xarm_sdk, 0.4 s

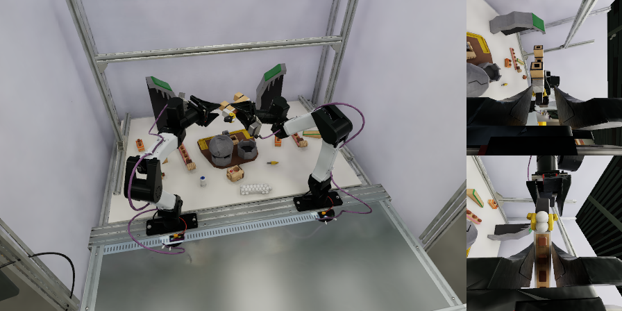R 312 5 307, 7 98 16, -12 -15 98, 31. L 287 76 329, 64 -77 -2, -15 -15 98, 47. Camera -687 178 999, 72 -13 -69, -18 -98 0
right.set_servo_cartesian([312.3, 5.2, 306.6, 80.5, 6.2, 174.8])
right.set_gripper_position(316)
left.set_servo_cartesian([287.2, 76.2, 329.3, 91.1, -12.3, 39.8])
left.set_gripper_position(472)

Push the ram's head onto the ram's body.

right.set_servo_cartesian([312.3, 5.3, 303.2, 81.0, 5.5, 174.9])
right.set_gripper_position(0)
left.set_servo_cartesian([272.3, 89.6, 313.5, 93.8, -11.3, 36.9])
